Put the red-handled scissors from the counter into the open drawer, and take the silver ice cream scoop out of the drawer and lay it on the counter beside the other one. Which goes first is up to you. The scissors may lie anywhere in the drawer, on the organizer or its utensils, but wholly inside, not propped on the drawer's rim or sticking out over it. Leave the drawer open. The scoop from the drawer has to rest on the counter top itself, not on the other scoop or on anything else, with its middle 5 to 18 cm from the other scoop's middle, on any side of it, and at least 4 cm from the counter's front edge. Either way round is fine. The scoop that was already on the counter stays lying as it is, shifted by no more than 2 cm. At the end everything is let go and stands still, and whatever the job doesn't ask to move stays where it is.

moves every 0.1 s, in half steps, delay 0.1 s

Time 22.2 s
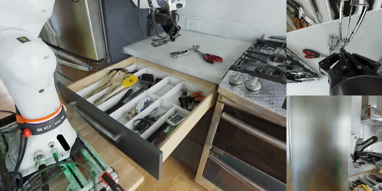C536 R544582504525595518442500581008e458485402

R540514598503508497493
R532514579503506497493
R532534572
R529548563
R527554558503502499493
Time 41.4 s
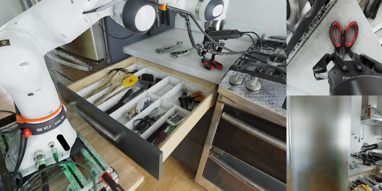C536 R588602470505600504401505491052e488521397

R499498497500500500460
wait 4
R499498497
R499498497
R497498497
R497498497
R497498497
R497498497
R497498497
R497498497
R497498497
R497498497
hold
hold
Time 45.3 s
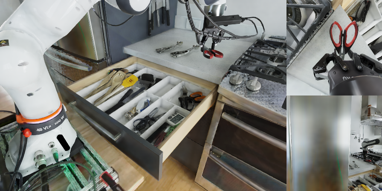C536 R584586469505600503401505491052e484507394

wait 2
R480500495500492500490
R458500486500486500490
R432498477500478500490
R415496464498472499490
R412496459498472499490
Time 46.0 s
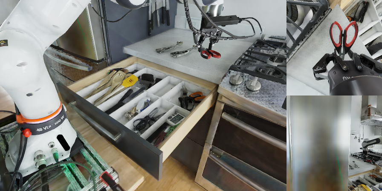C536 R577586468503600504401504485052e482501391

R406496455499470497490
R402498452499468497490
R406498453499470497490
R404498452499470497490
R404498452501470496490
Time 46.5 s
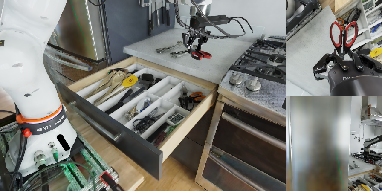C536 R561585463501600502405502469052e474486385

R412498455501470496490
R410496454501470496490
R410496454501470496490
R417496459503472497490
R414502460504468495490
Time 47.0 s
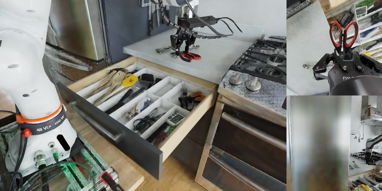C536 R545585457500600502411501454052e464475379

R414508460504466495490
R421510465502468494490
R431530472502476494490
R441550480504482495490
R453556488504488495490
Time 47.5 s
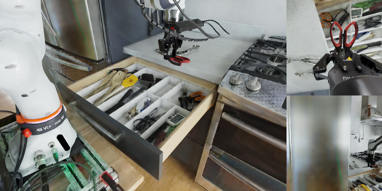C536 R530590452499600501419500441052e456469376

R468570495504490495490
R480578504504492495490
R490578511504494493490
R496588518503494492490
R500594519503496492490
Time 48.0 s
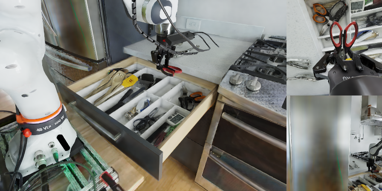C536 R523603450499600502421500439052e458471378

R502590520502496494490
R502586518502498494490
R507578517502498494490
R509568516501498492490
R512552515501496492490
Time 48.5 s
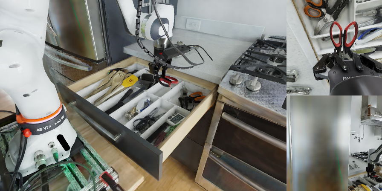C536 R520618451498600502421500439052e464476381

R514542515503496492490
R516536516503496492490
R518532515503498492490
R518530515501498492490
R518528515501496492490
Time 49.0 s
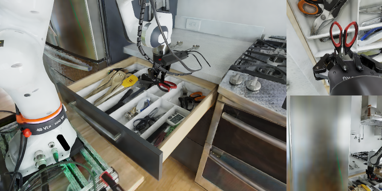C536 R520624451498600502421500439052e467479383

R518528517502496494490
R518528517502496494490
R518526515503496492490
R518520515503496492490
R518514515503496492490
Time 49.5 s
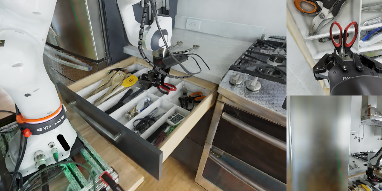C536 R520627452498600502421500439052e469481384

R518510515501496492490
R518508515501496492490
R518508515500498494490
R513508513
R509508510
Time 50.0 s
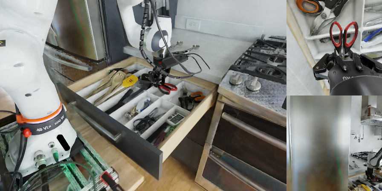C536 R521628453500600502422502438052e469482385

R505504504
hold
hold
hold
hold
R499496497500500500519
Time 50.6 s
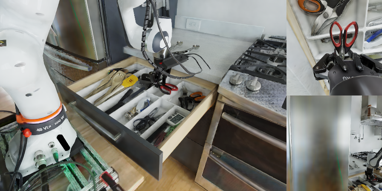C536 R522629454501600503422503438052e470483386

R499496497500500500519
R499494497500500500519
R499492497500500500513
R497470497
R495450496
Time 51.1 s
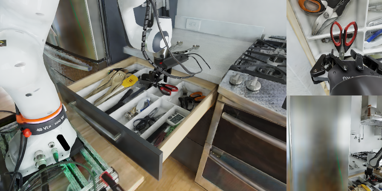C536 R523628454501600503422503438071e469481385

R492412493
R486380487
R481356481
R474346476
R471388473498496506500
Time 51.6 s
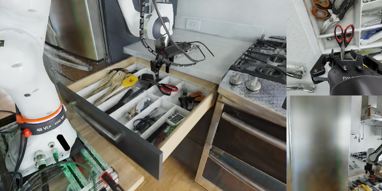C536 R525609456504600504421505439071e463475382

R471436473498496506500
R470478475500496506500
R471502480499496508500
R476508483501496509500
R479504488501496509500
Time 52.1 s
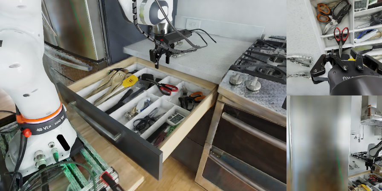C536 R523601454504600503421505438071e456470378

R484500490500498506500
R489496494
R492494497
R496494499
R498496499
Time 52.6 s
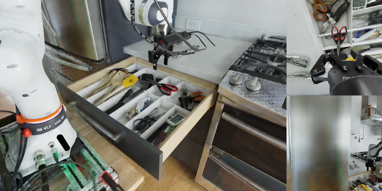C536 R521601453501600503422503438071e456469377

hold
hold
hold
hold
hold
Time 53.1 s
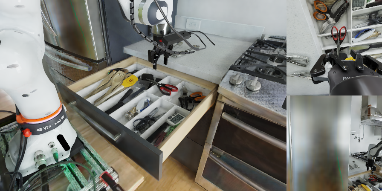C536 R521601452501600503422503438071e455469377

hold
hold
hold
hold
hold
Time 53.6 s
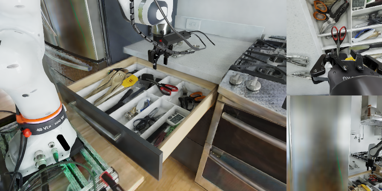C536 R521601452501600503422503438071e455469377

hold
hold
hold
hold
hold
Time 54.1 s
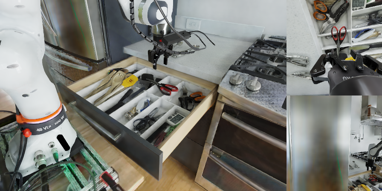C536 R521601452501600503422503438071e455469377

done
